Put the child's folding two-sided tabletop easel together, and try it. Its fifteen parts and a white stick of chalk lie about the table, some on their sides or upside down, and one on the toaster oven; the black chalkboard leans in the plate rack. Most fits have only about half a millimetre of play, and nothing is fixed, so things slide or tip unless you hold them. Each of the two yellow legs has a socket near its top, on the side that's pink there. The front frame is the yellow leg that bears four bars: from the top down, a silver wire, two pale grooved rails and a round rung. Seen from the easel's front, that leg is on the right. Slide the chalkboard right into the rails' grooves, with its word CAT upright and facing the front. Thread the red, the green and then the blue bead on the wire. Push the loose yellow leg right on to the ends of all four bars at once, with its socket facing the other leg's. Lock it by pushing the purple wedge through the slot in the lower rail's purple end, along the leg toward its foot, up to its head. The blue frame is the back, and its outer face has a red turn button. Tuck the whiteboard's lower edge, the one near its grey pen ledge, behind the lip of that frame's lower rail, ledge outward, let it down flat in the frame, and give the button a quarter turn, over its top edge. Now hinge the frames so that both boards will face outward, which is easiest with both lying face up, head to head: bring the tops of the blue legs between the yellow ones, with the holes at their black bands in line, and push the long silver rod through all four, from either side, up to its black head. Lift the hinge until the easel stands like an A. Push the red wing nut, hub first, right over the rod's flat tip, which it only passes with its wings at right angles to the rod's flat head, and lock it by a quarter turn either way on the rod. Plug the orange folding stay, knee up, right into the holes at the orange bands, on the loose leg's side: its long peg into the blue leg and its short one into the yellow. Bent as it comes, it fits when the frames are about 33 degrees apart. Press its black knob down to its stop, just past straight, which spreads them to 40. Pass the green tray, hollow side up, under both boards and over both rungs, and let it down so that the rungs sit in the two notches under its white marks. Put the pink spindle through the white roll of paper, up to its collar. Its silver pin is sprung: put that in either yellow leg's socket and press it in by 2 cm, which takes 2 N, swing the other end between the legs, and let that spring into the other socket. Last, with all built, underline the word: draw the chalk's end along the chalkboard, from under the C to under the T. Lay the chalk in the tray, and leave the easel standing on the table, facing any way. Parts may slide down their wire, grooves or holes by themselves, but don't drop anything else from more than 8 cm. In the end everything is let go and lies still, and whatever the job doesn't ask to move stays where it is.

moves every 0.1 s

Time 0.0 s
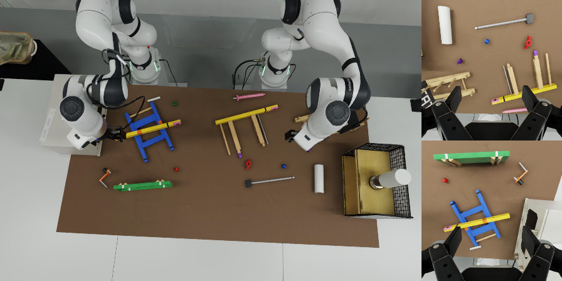C575 R399773325499600500400499496087e399726442 L589776326499600503400499502088e593726441

L491511505503499500463
L482522510506498501463
L482522510506497501463
L476526513508497501479
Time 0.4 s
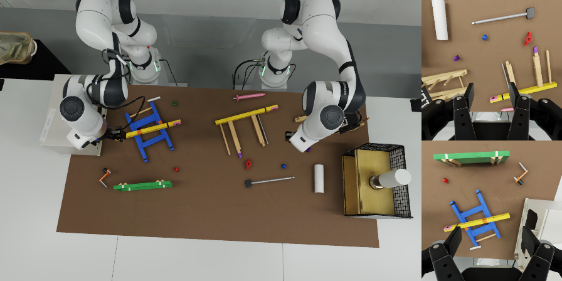C575 R399773325499600500400499496087e399726442 L586781328499600507400499501053e592726441

L473528515509496502495
L470531518510495502500
L468534520511495502500
L467535520512495502500
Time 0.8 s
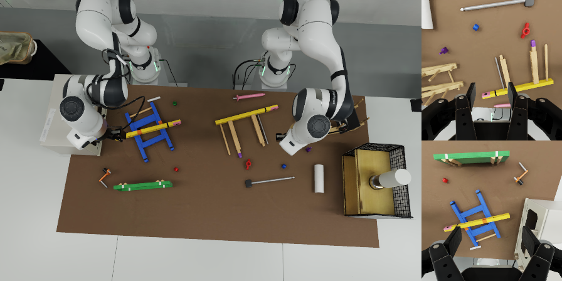C575 R399773325499600500400499496087e399726442 L578791332498599516400498498050e591727439

L467534521512495502500
L468534521512494502500
L468533521511494502500
L469532521511495502500
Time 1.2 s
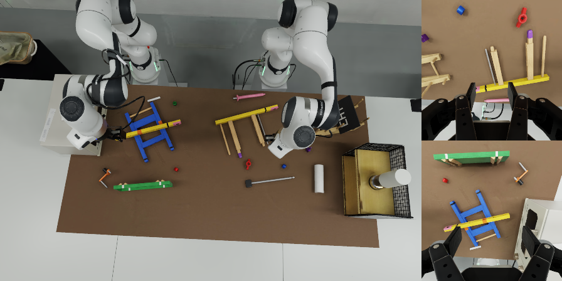C575 R399773325499600500400499496087e399726442 L569802337495596527400497493050e590728436

L468532520511495502500
L468533520512495502500
L468533519512494502500
L468533519512494502500
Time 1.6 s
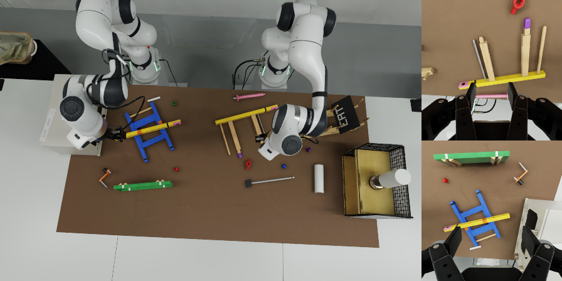C575 R399773325499600500400499496087e399726442 L561813343493593537401497489050e589730432

L468533519512495501500
L468532519511495501500
L467532518511495501500
L467533518511495502500
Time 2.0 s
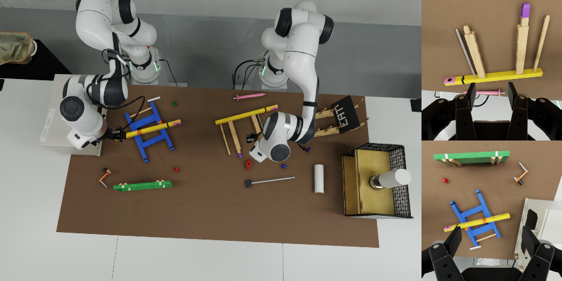C575 R399773325499600500400499496087e399726442 L553822348491588546401497485050e587732428

L467533517511495502500
L467534516510494502500
L467534515510494501500
L467534514510494501500
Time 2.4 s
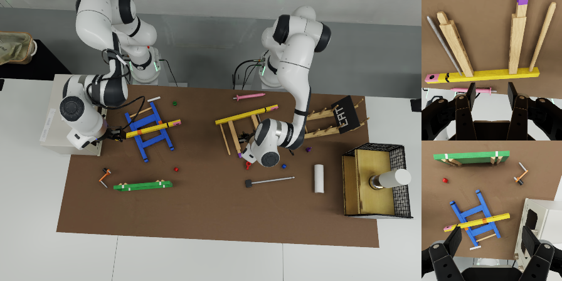C575 R399773325499600500400499496087e399726442 L544834354487582556402498481050e585736421

L467533514510494501500
L469531512509495502500
L472527510507495502500
L476522508506496501500
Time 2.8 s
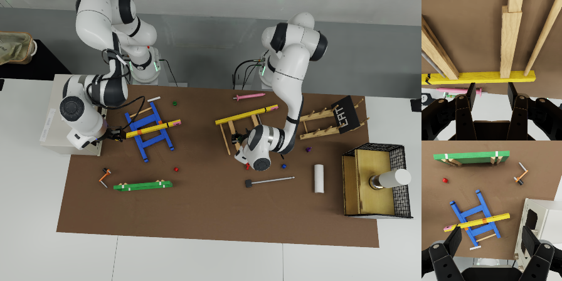C575 R399773325499600500400499496087e399726442 L536844358484576564403499477050e583740416

L481515505504496501500
L483511503503497501500
L485508502502497501500
L486507501502497501500
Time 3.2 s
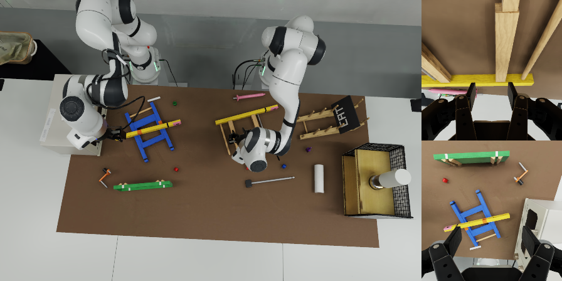C575 R399773325499600500400499496087e399726442 L533848360483573566403500476050e583742413

L486507501502497500500
L486507501502497500500
L486507501502497501500
L486506500502498501500
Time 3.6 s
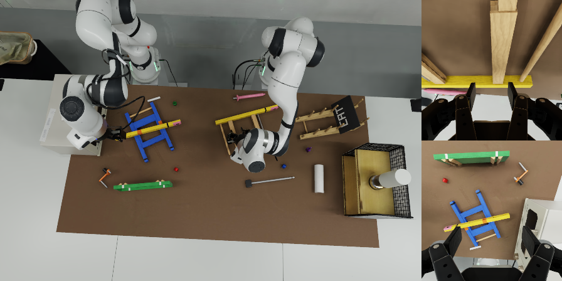C575 R399773325499600500400499496087e399726442 L531850362482571568403500475050e582743412

L488505499
L489503498
L490500497
L491499496
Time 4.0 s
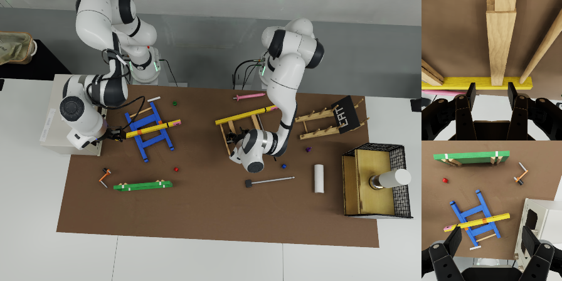C575 R399773325499600500400499496087e399726442 L530851363482570569403501475050e582744411

L492498495
L493499496
L495500497
L497501498
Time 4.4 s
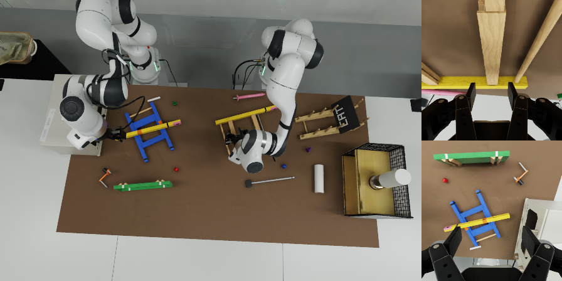C575 R399773325499600500400499496087e399726442 L528851362481571568404500473050e581744411

L499501499
hold
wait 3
L499507508
L497514515
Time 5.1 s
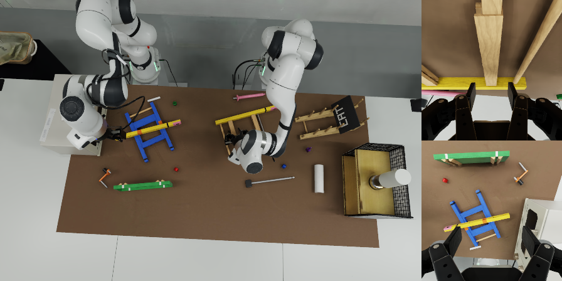C575 R399773325499600500400499496087e399726442 L528852361481571568404500473050e581745410

L497515516
L497516520
L498514520
L498512519
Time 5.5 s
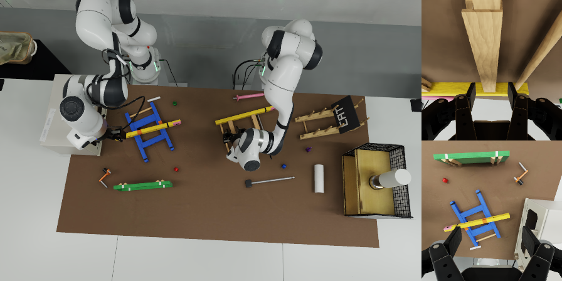C575 R399773325499600500400499496087e399726442 L526856365481570569404500473050e581745410

L500509517
L501508513
L502507511
L503505508
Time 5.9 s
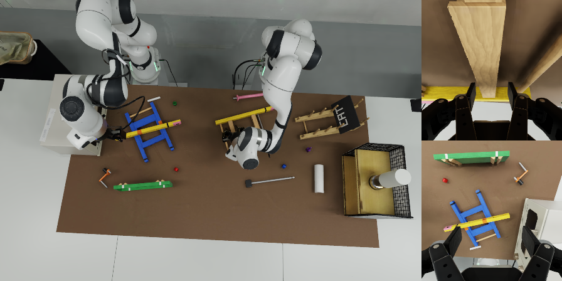C575 R399773325499600500400499496087e399726442 L525859367481570569404501473050e580745410

L503505507
L503506507
L503507506
L503508506
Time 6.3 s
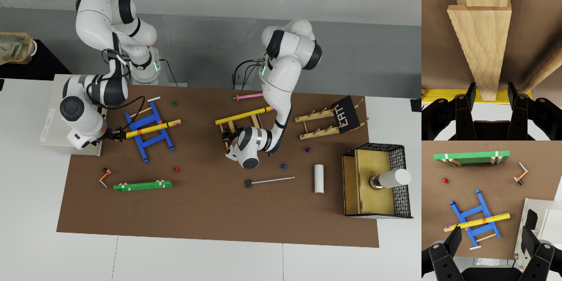C575 R399773325499600500400499496087e399726442 L525860368481570568404501472050e580745410

L503507506
L503505506
L503505505
L503505505
L503505505
L503505505
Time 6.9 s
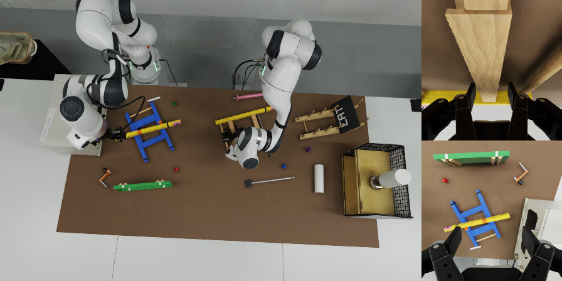C575 R399773325499600500400499496087e399726442 L525861368481570568404500472050e580745410

L503504505
L503504505
L503504505
L503504505
L503504505
L503504505
L503504505
L503500506
L503496506
L503496506
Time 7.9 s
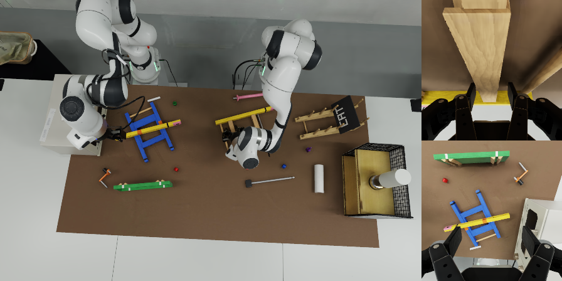C575 R399773325499600500400499496087e399726442 L525861368481570568404500473050e580745410

L503496506
L503496505
L503496504
L503496504
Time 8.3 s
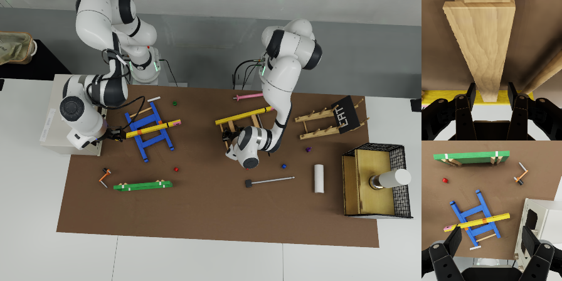C575 R399773325499600500400499496087e399726442 L526861369481570569404500473050e580745411

L503496503
L502496503
L502496501
L501497499
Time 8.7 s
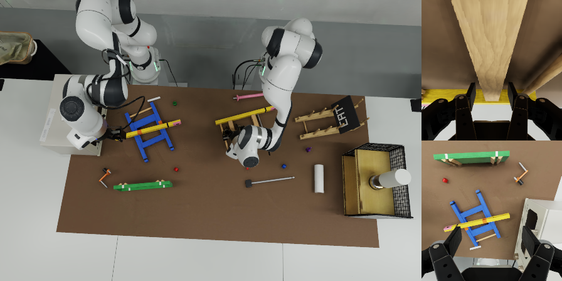C575 R399773325499600500400499496087e399726442 L526861370481570569404500473050e580744411

L501497498
L500498498
hold
hold
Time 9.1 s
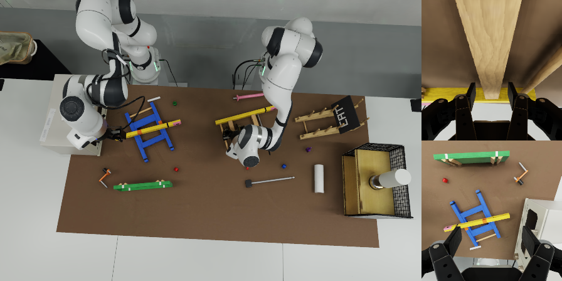C575 R399773325499600500400499496087e399726442 L526860370481571568404500473050e580743412

L501501499500499500460
L501501499500499500460
L500501500500499500460
L500500500501500500467
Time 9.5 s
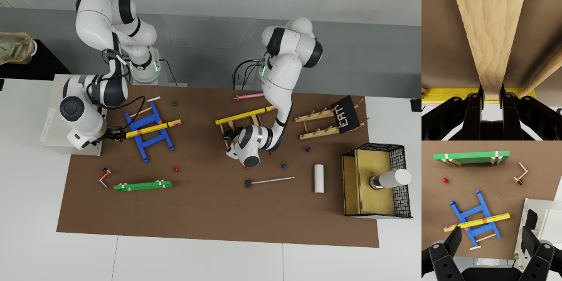C575 R399773325499600500400499496087e399726442 L526860369481571568404500473023e580743412

L500500500501500500478
L500500500501500500478
L500500500501500500478
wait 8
L499488500
L499475500
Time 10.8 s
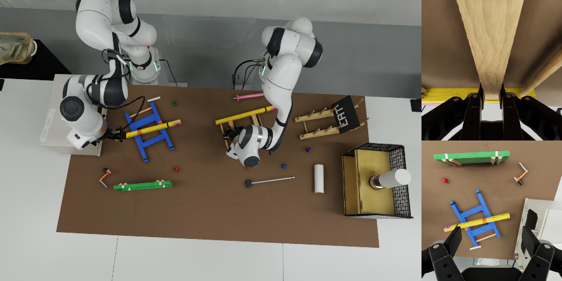C575 R399773325499600500400499496087e399726442 L526860370481570569404500473023e580743412

L499460498499501501490
L500449496497502502490
L501436494492507505490
L503428492488511509490
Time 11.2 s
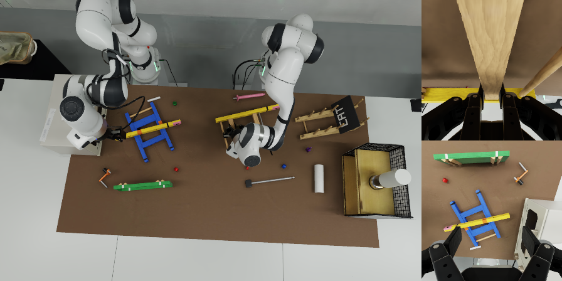C575 R399773325499600500400499496087e399726442 L526848368481571568403496477023e581740416

L501428496484514512490
L499432500483516513490
L495441507483517513490
L493449514483518513490
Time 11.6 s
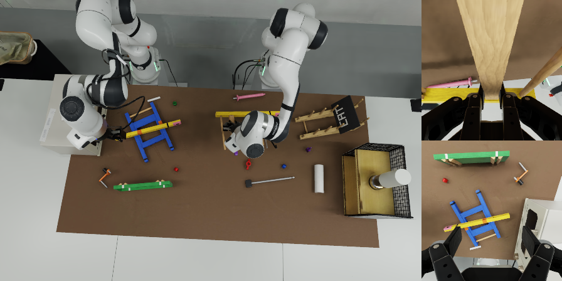C575 R399773325499600500400499496087e399726442 L524829366480578559402480494023e583733427

L490458521483518513490
L488464525482517513490
L484471527482517513490
L482476528481516514490
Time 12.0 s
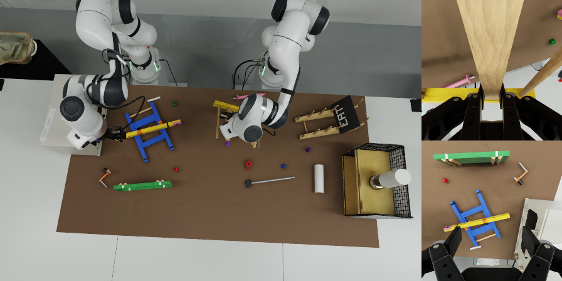C575 R399773325499600500400499496087e399726442 L519817372479583551407466516023e583727440

L481481529480516514490
L480484529480516514490
L481487529479516514490
L482488527479516514490
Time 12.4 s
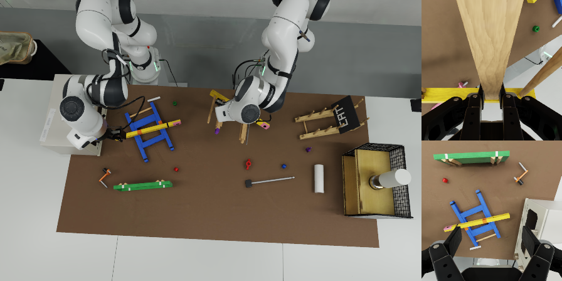C575 R399773325499600500400499496087e399726442 L512812379473587542418457538023e584724453

L483490526479515513490
L484492524479515513490
L485494522479515514490
L485495521479515514490
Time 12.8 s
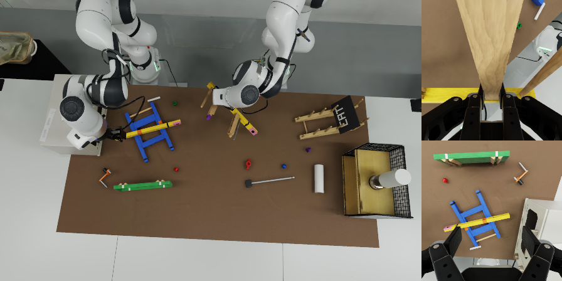C575 R399773325499600500400499496087e399726442 L506809386466588532434453558023e586723466

L486497519479515514490
L487497518479515514490
L488499516479515514490
L488499515479515513490
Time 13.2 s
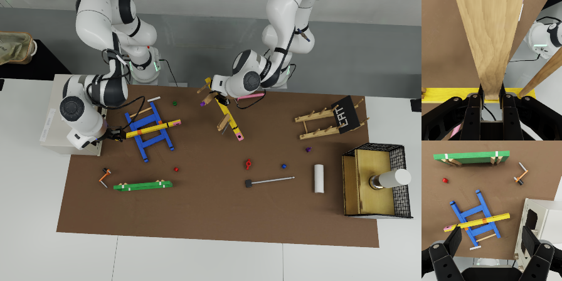C575 R399773325499600500400499496087e399726442 L500808392457587524453456576023e589723476

L489502513479515513490
L489503512480515514490
L490507510480515514490
L492510507480515514490
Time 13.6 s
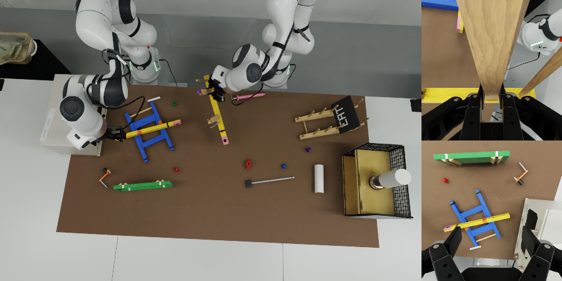C575 R399773325499600500400499496087e399726442 L495808395450584519471463588023e591724481

L493516504480515514490
L493521501480515514490
L494531496481515514490
L495540492481514513490
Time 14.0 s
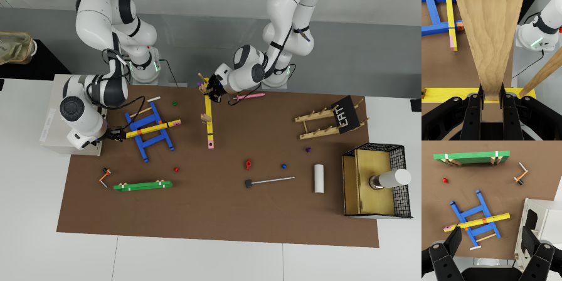C575 R399773325499600500400499496087e399726442 L492815397438577514494478597023e593724481

L497536491485510509490
L498540487488508507490
L498541484489507506490
L498544481489507506490
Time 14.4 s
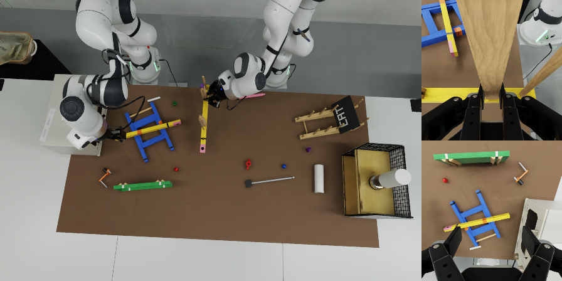C575 R399773325499600500400499496087e399726442 L491826395432572513506488599023e591723473

L499537484491505503490
L499538484492504502490
L498535484493504502490
L497532483493503503490
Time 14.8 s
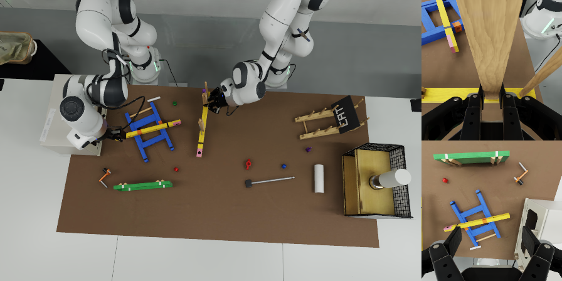C575 R399773325499600500400499496087e399726442 L491837392430570513512493599023e587723464

L497529483493503502490
L497521485494501501490
L497518488495500500490
L498515490496500499490
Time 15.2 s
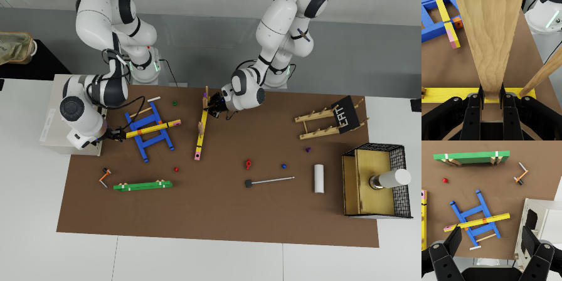C575 R399773325499600500400499496087e399726442 L491844390428568513515496599023e583724457

L499513492496500499490
L499512492496499499490
L499511492496499499490
L499509493497499498490
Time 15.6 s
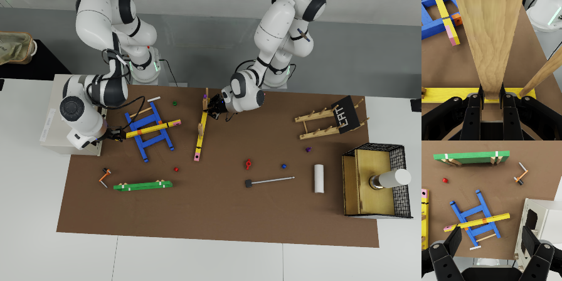C575 R399773325499600500400499496087e399726442 L490848389428568513516497599023e581724454

L500509494497499498490
L500510494497499498490
L500510495497498498490
L500509496498498498490
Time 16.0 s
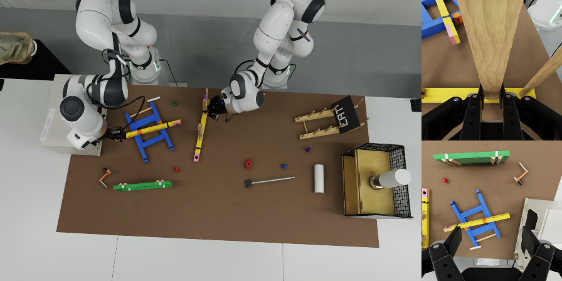C575 R399773325499600500400499496087e399726442 L490849388427568513516499599023e581725452

L501508496498498498490
L501507497499498498490
L501506497499498497490
L502506497499498497490
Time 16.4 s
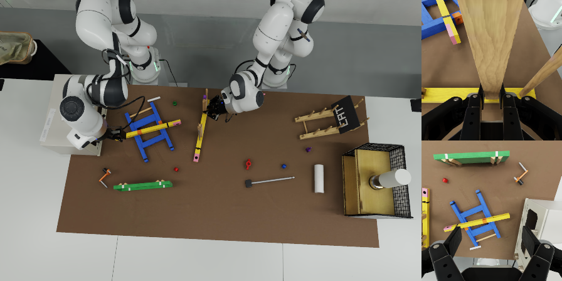C575 R399773325499600500400499496087e399726442 L490849388427568512516499599023e580725452

L502505497499498497490
L501504498
L501503499
L501503499
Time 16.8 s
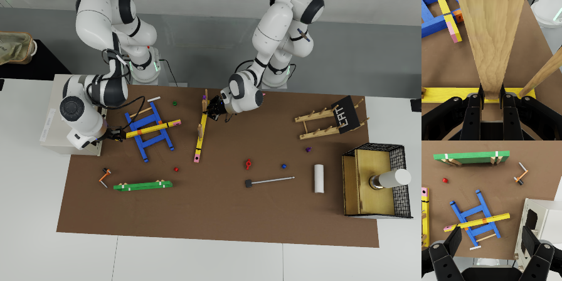C575 R399773325499600500400499496087e399726442 L490850388428569511515500599023e580725452

L502503499
L502503500
L502503500
L502503500
L502503500
L502503500
L502503500
L502503500
L502503500500500500514
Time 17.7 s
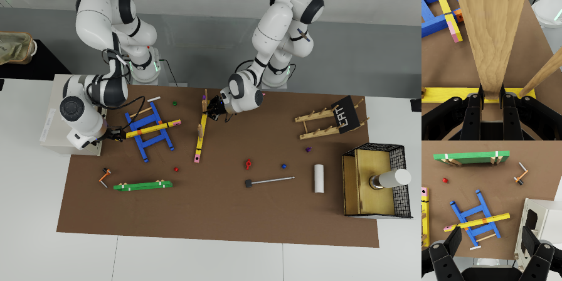C575 R399773325499600500400499496087e399726442 L490850387428569510514500599023e580725452

L502503500500500500514
L502503500500500500514
L501502501501501500508
L499497502
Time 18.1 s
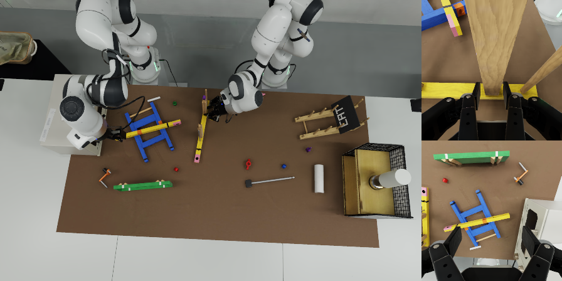C575 R399773325499600500400499496087e399726442 L491853387430570510513499599036e579725450

L498493501
L498492501
L498492502
L499494503
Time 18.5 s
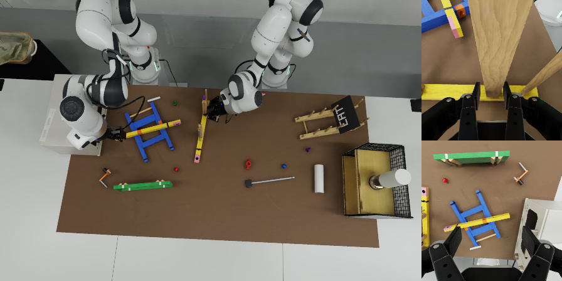C575 R399773325499600500400499496087e399726442 L490852387429570510513499599036e579725450

L500495503
L501496502
L502498502
L502500502
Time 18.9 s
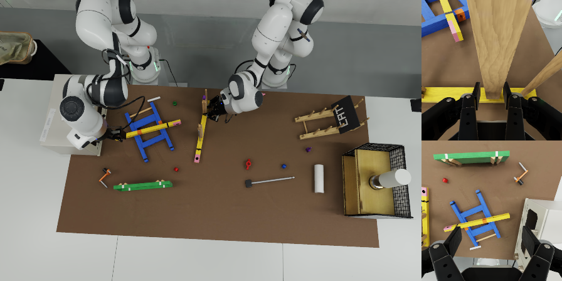C575 R399773325499600500400499496087e399726442 L490850387428569511514499599036e580725451

L511492501
L520484500
L528476498
L532471498
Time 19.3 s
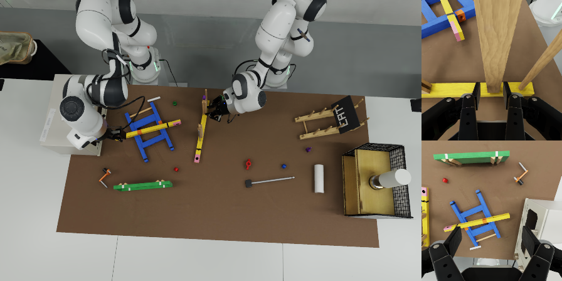C575 R399773325499600500400499496087e399726442 L494847386429569512516500599036e583724455

L536467499
L538466500502496499500
L546460499504493498500
L553455499507491498500
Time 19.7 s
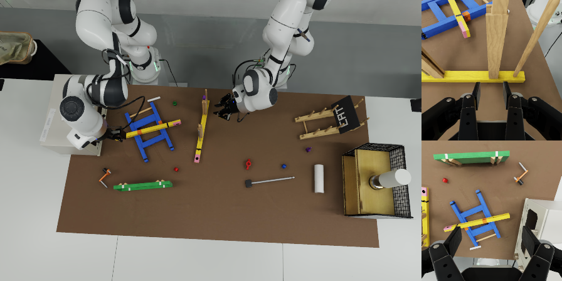C575 R399773325499600500400499496087e399726442 L506837384430570511514498599036e590723465

L559451498508489497500
L561450498509487497500
L562451498509487497500
L561453499510487497500
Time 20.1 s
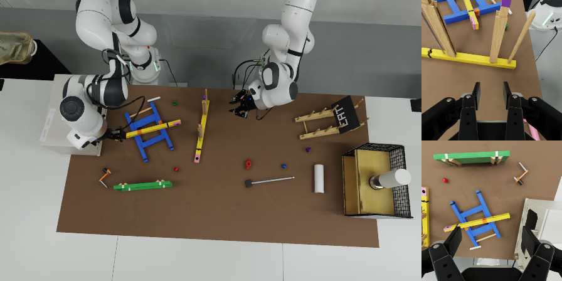C575 R399773325499600500400499496087e399726442 L525822382431572509503490599036e596724480

L562455498510486497500
L562457496511486497500
L554462494510487497500
L547466492509489498500
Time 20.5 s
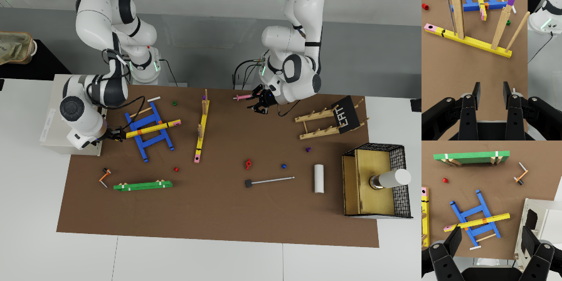C575 R399773325499600500400499496087e399726442 L544811382433574507489480597036e597727491

L541471491508490498500
L527479492507493499500
L528481491507493498500
L532481490507492498500
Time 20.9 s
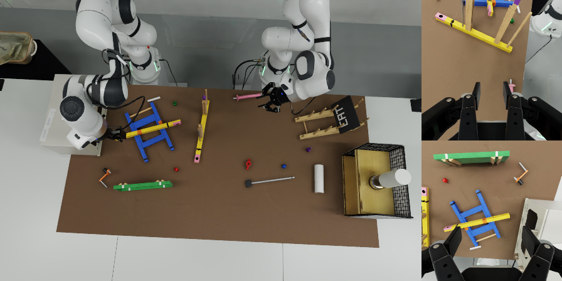C575 R399773325499600500400499496087e399726442 L555805381434575506480475595036e597728493

L538479488508491498500
L530482489506493499500
L532483489507492499500
L535485488509492498500
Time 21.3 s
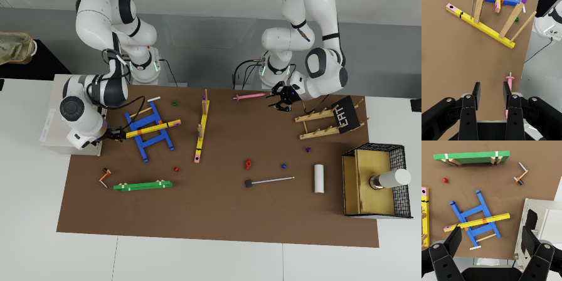C575 R399773325499600500400499496087e399726442 L564801380435576505473471592036e596728494

L541485486510490497500
L532488486508493498500
L533489485508492498500
L536489486509491498500
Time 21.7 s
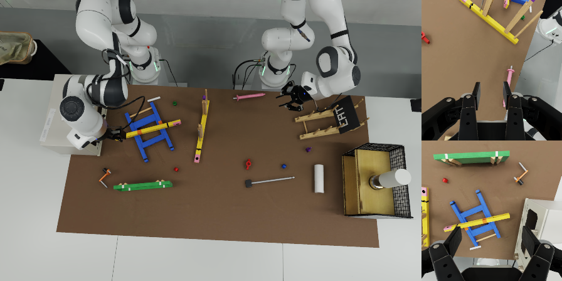C575 R399773325499600500400499496087e399726442 L577798378438578505463465586036e596727491

L542488485510490498500
L534490486508492499500
L535490486509492498500
L538491486510491497500
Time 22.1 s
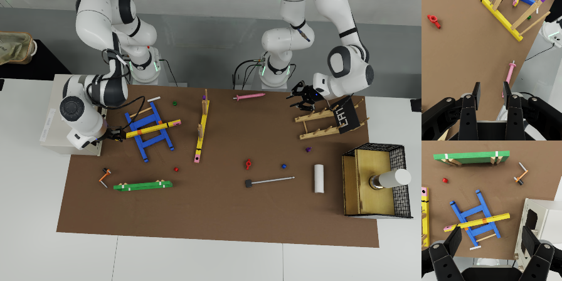C575 R399773325499600500400499496087e399726442 L588796377439579505454460579036e595726488

L543490485511489497500
L534491486509492498500
L536492486509491498500
L539492486510490497500
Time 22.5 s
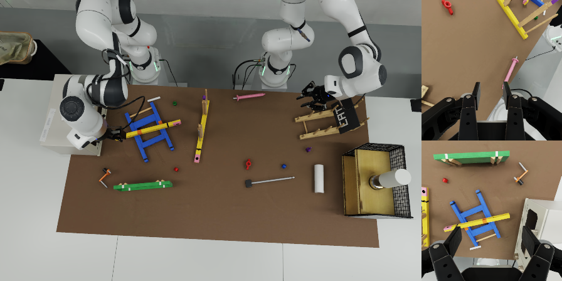C575 R399773325499600500400499496087e399726442 L599794376441581505445455570036e596725483

L545492486511489497500
L536493487509492498500
L538494486509491498500
L540495486510490497500
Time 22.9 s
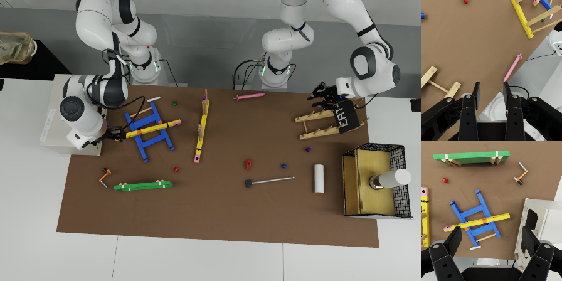C575 R399773325499600500400499496087e399726442 L611792375443582506436451560036e597724477

L546494486511488496500
L549496485512487496500
L551498484513487496500
L550500483513487496500
